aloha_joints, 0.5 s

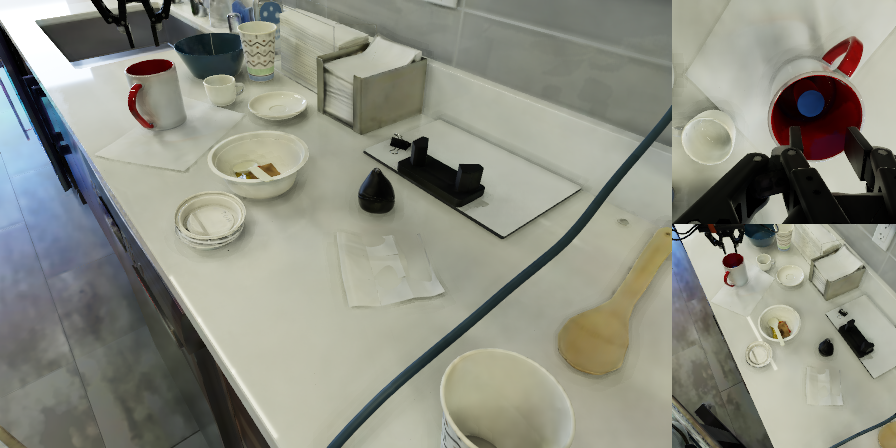R joints 32 26 -7 -95 3 121 -25, 602 290 159, -1 -1 -100, -76 65 1, 38. Camera 64 -426 406, 67 40 -63, 51 -86 -1
[0.553, 0.453, -0.121, -1.661, 0.047, 2.109, -0.435, 0.43]

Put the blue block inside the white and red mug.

[0.560, 0.443, -0.125, -1.672, 0.048, 2.116, -0.434, 0.43]
